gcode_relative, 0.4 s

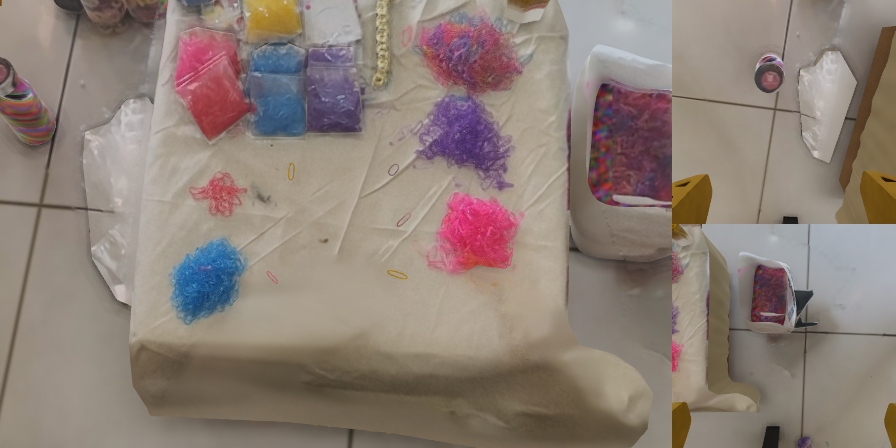R 274 -353 517, 43 1 -90, 0 -100 -1, 93. L 433 395 327, 9 -3 -100, 14 -99 5, 74. Camera 1 3 1080, 31 3 -95, 6 -100 -1

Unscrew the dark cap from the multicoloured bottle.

T2 G91 G1 X13.9 Y5.8 Z-92.6 A0.3 B5.6 C2.0 S66.8
